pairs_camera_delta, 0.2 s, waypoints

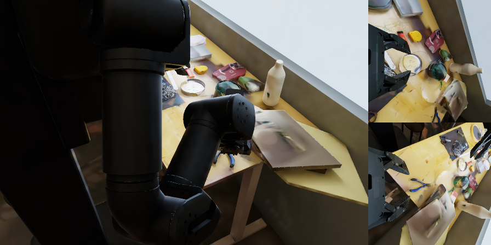R 132 90 925, 7 30 95, 99 11 -11, 76. L 17 -222 1279, 60 66 45, -16 66 -74, 60. Camera 783, 0 -74 -68

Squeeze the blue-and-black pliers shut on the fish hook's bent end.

R: position x=+0 y=+0 z=+0 grip=+1 | L: position x=-15 y=-22 z=-16 rotation rx=+1.3 ry=-3.1 rz=+3.3 grip=+10
